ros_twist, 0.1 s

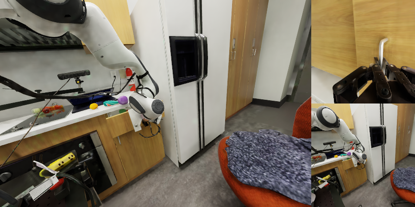R 605 226 28, 21 84 -49, 15 47 87, 11. Camera 252 -374 355, 62 72 -31, 71 -69 -16

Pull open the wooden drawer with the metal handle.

twist: {linear: {x: -0.020, y: -0.089, z: -0.001}, angular: {x: 0.00, y: 0.00, z: 0.00}}
gripper: {position: 0.000}
